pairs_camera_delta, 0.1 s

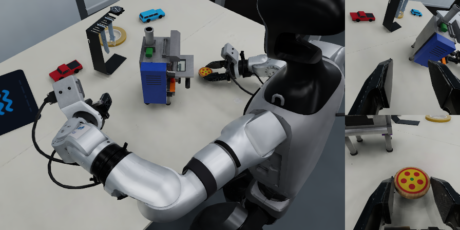R 118 -144 971, -92 6 38, 20 -77 60, 47. L -167 -33 655, 2 -47 88, 91 -36 -21, 44. Camera 711, 0 -61 -79

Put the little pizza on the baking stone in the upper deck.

R: position x=+5 y=-16 z=-20 rotation rx=+1.5 ry=-4.1 rz=-0.6 grip=-44 | L: position x=+0 y=+0 z=+0 rotation rx=+0.0 ry=+0.0 rz=-0.1 grip=+1
